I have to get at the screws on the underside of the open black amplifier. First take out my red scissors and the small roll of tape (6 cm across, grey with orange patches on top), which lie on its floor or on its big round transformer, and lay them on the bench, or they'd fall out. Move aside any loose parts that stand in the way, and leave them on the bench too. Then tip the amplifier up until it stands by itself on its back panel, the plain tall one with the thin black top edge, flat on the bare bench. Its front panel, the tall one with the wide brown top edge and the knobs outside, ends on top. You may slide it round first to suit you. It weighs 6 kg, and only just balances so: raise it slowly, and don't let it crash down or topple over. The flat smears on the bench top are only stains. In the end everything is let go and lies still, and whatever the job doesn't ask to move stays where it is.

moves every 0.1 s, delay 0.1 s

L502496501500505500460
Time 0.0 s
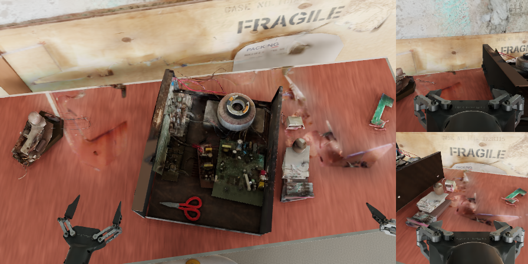C568 R618696288473559576594499534102e591664157 L445695287514528595599499486102e423636132

L504492502500510501460
L505485504500519502460e444488516
L508480506500525502465e430486525
L509476508500531503478
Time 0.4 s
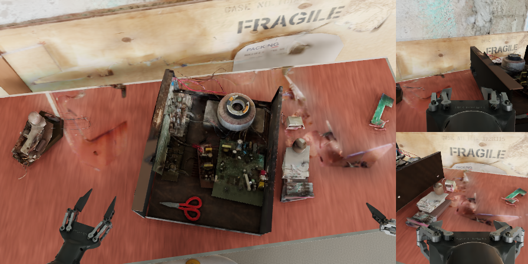C568 R618696288473559576594499534102e591664157 L448691288533528590594499466056e409634137

L509476507500533503488
L509476508500533505500
L511479508499533505500
L516481507497533506500
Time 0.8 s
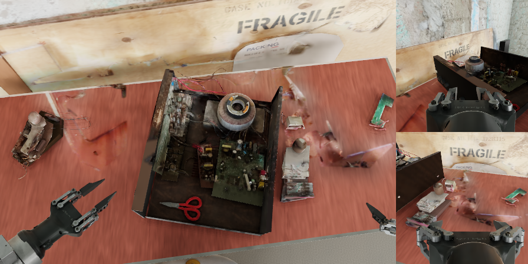C568 R618696288473559576594499534102e591664157 L454681289570531564567501426040e382629157

L517485507496532509500
L526491504494530513500
L531497503493528516500
L537504498491526520500
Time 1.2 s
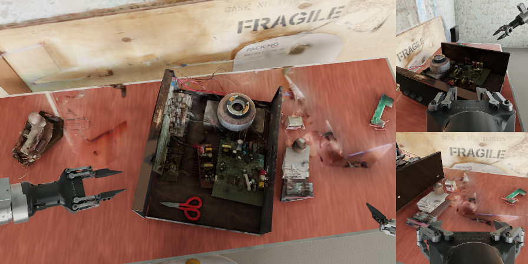C568 R618696288473559576594499534102e591664157 L464675290585546525527501404040e363618194

L537511497491523525500
L534516496494519528500
L529519496496516531500
L525524494498513532500
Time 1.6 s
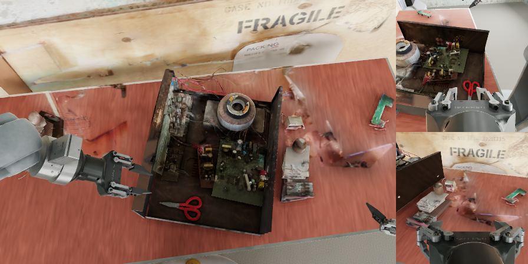C568 R618696288473559576594499534102e591664157 L478680289565576495498494400040e367587240

L523526495501511532500
L520536494501508527500e584459573
L520543494501506522500e589474564
L509540495500503514500
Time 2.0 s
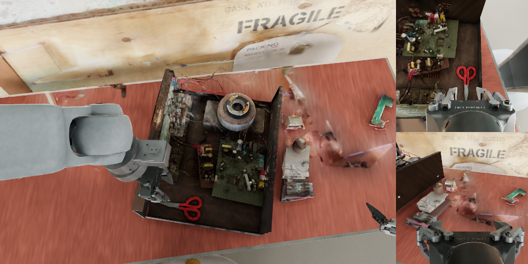C568 R618696288473559576594499534102e591664157 L488693286528595489487492401040e395568271

L506530497500501505500
L502515500e516500508
L500505499e511493503
L499499502
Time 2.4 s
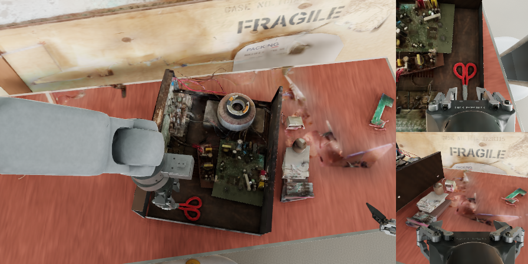C568 R618696288473559576594499534102e591664157 L490703285519597489486491401040e411568281

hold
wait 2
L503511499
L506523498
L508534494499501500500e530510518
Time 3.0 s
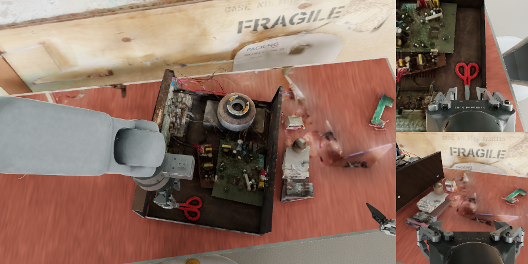C568 R618696288473559576594499534102e591664157 L491705285519598490486492401040e413568283

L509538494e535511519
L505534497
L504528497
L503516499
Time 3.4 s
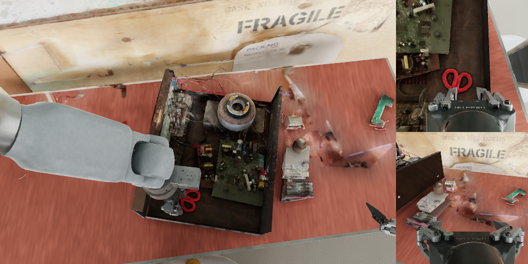C568 R618696288473559576594499534102e591664157 L494720283519597489486492401040e423573289

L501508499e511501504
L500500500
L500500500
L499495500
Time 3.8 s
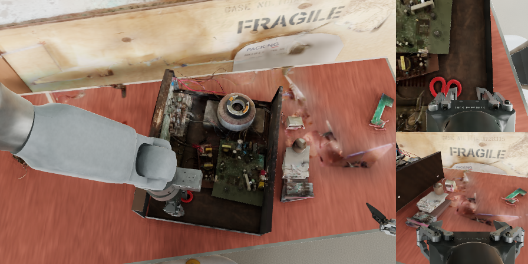C568 R618696288473559576594499534102e591664157 L495721283520597489486492401040e426574290

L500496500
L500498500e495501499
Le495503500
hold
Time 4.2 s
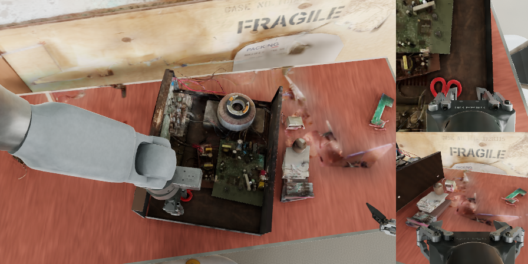C568 R618696288473559576594499534102e591664157 L494720283519598489486492401040e425574290

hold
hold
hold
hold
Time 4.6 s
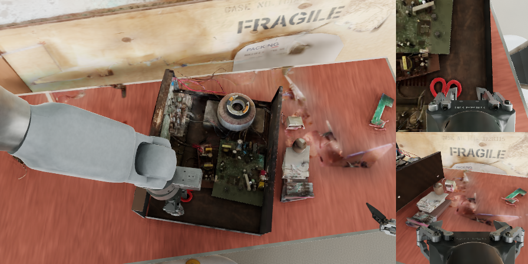C568 R618696288473559576594499534102e591664157 L495720283519597489486492401040e424573289

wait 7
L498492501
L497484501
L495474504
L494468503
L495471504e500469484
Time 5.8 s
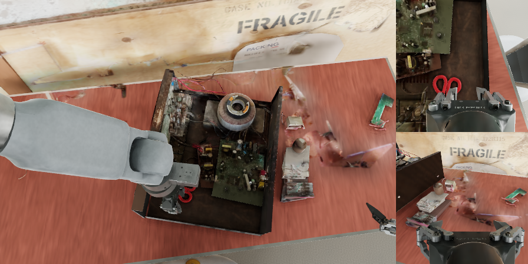C568 R618696288473559576594499534102e591664157 L493713284519597489485491401040e422569286

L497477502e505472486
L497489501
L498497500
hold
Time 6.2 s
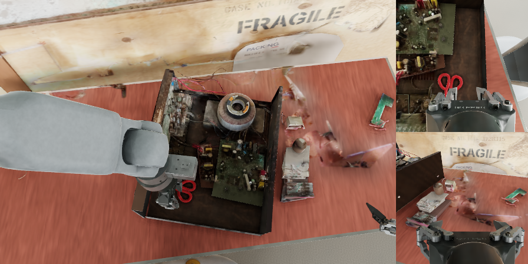C568 R618696288473559576594499534102e591664157 L492705285519598489485492401040e422561282

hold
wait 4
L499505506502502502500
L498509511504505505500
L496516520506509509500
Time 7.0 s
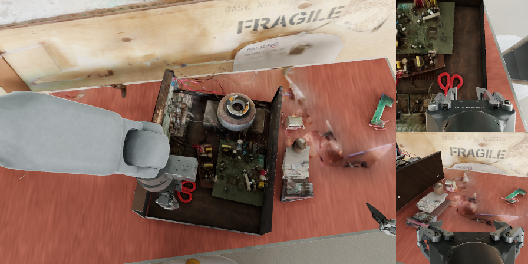C568 R618696288473559576594499534102e591664157 L491707286517598490483493402040e425561283

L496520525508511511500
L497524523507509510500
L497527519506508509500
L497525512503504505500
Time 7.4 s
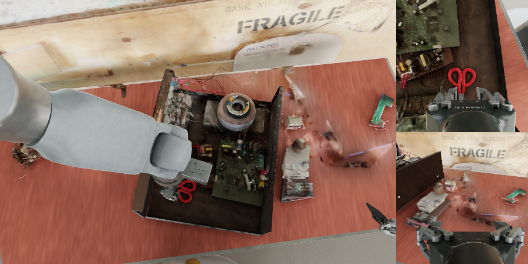C568 R618696288473559576594499534102e591664157 L490716295501600499469500405040e438564287

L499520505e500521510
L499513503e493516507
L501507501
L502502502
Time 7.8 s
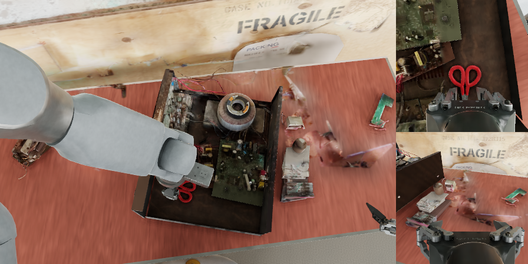C568 R618696288473559576594499534102e591664157 L489722295500600499469499405040e441570290

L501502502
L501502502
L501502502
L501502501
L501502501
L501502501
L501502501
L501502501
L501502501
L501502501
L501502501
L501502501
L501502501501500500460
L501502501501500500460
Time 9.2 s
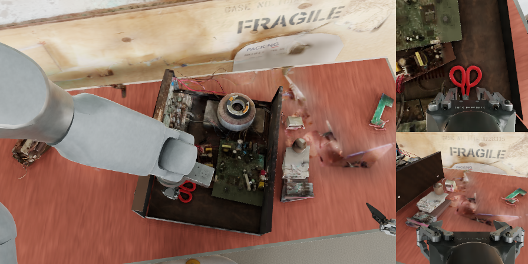C568 R618696288473559576594499534102e591664157 L489722296500600500469500405034e441570290

L501502500500501500471
L500501501500501500482
L500502501500500500482
L500502501500500500482
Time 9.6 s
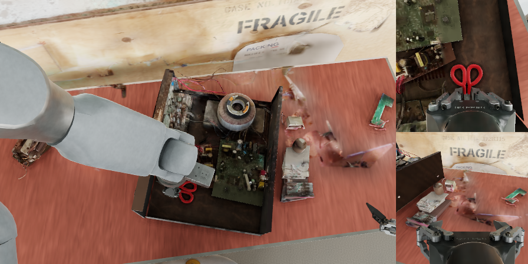C568 R618696288473559576594499534102e591664157 L490722296500600500468500405018e441570290

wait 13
L500491501
L500481501
L507463501501496497490
L514453500500493495490
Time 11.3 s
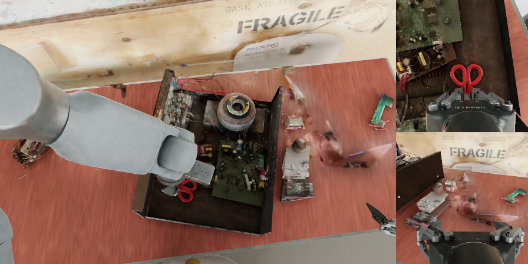C568 R618696288473559576594499534102e591664157 L490717296501600500469500405018e439566289

L532449498499484489490
L546449498498476484490
L550449498498474482490e477483483
L550449498498474482490e485478481
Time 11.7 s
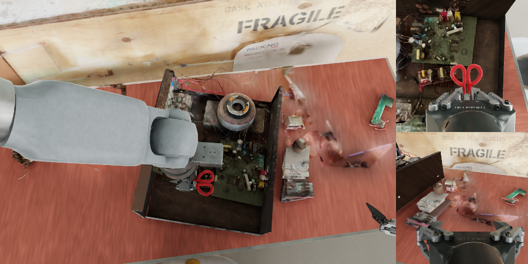C568 R618696288473559576594499534102e591664157 L504697294518598499497500400018e427559282

L526447500496476485490
L503445500492477486490
L468461504491486494490e462480463
L443479503490497502490e473481465
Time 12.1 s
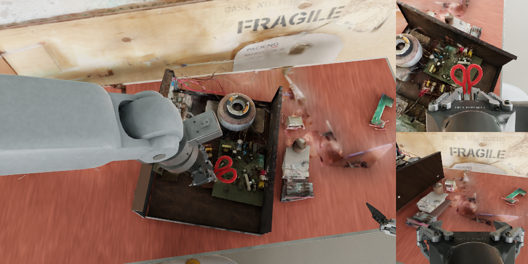C568 R618696288473559576594499534102e591664157 L511676294538592499529487405018e414552272

L429492507491502506490
L430495510492504506490
L430501509492504507490e496491486
L431504509493504508490e507486491
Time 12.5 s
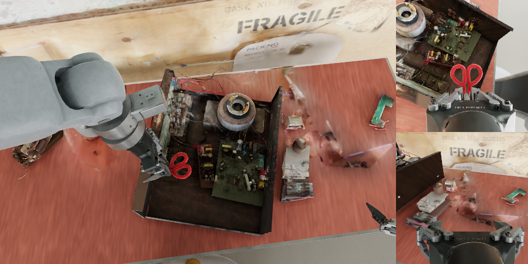C568 R618696288473559576594499534102e591664157 L484673295531594485526476406018e404548263

L432512509496504509490
L435519508497502509490
L445533504500500509490e509500507
L453545504504498509490e513502512
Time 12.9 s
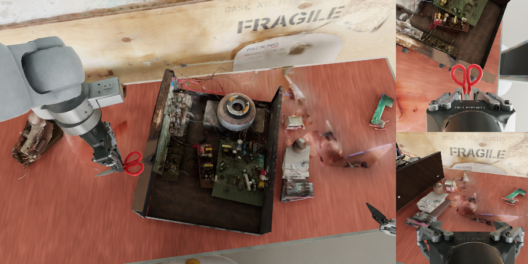C568 R618696288473559576594499534102e591664157 L457680299518596479524475406018e405547262

L467555498507496510490
L478561495509495509490
L486562490508495507490
L487561490508495507490e512526530
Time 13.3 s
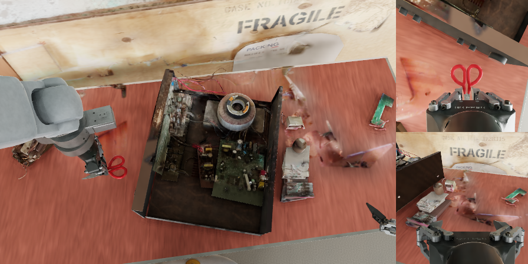C568 R618696288473559576594499534102e591664157 L444702301506600493532491406018e408552269

L492554492505497505490e519526531
L495548493502499503490
L496538498
L499529500
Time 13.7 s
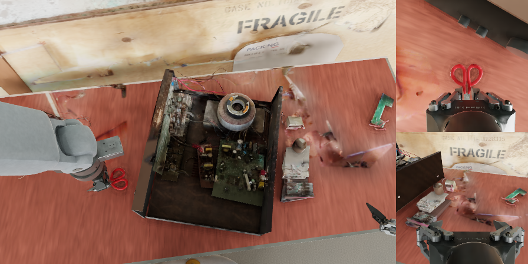C568 R618696288473559576594499534102e591664157 L441724299500600500536500407018e412563279

L502514504e508510509
L502504503e507501504
L501501503
L502501503
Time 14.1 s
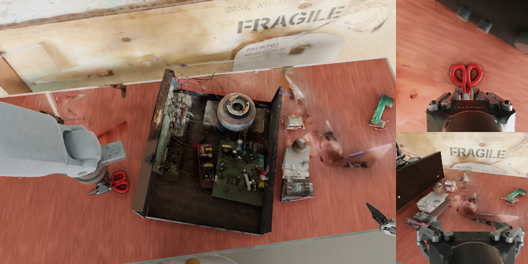C568 R618696288473559576594499534102e591664157 L441728299499600499536499407018e414567283

L502501502
L501501502
L501501503
L502501503
L502501502
L501501502
L501501503
L502501503
L502501502
L501501502501500500540
L501501503501500500540
L501501503501500500540
L500500500500500500540
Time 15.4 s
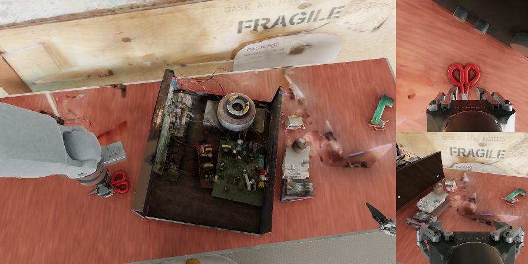C568 R618696288473559576594499534102e591664157 L441728298500600499537499407046e414567283

L500500500500500500527
L500499500500500500517
L500499502501500500506
hold
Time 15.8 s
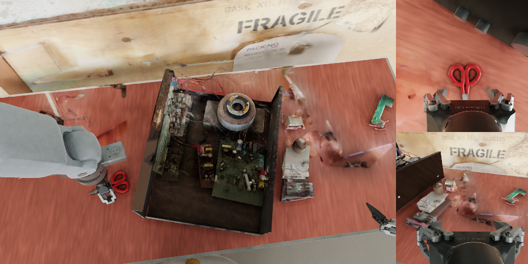C568 R618696288473559576594499534102e591664157 L441728298500600499537499407080e414567283

hold
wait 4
L500489500
L500477501
L505459507501500497500
